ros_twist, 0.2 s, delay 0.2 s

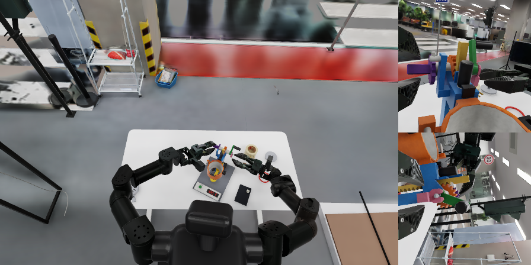R 532 -186 191, 45 89 0, 88 -44 -15, 33. L 592 -64 218, 51 -79 -34, -35 17 -92, 31. Camera -109 45 1399, 56 -1 -83, 2 -100 2

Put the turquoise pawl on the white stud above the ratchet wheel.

right_twist: {linear: {x: 0.018, y: -0.076, z: -0.035}, angular: {x: -0.23, y: 0.23, z: -0.05}}
right_gripper: {position: 0.035}
left_twist: {linear: {x: -0.007, y: 0.088, z: -0.029}, angular: {x: 0.23, y: 0.13, z: 0.16}}
left_gripper: {position: 0.033}
